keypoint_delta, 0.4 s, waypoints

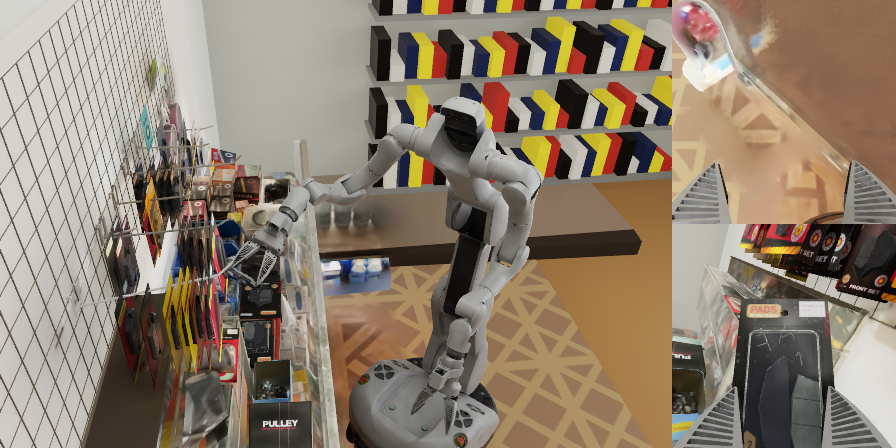R -272 1126 1379, -44 23 -87, -87 -36 34, 80. L 308 1627 1230, -29 87 -40, -79 2 62, 119. Base. Camera 1446, 0 56 83, 100 0 0

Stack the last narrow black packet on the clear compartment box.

R491525475555583557548609504 L500500500 B500500500
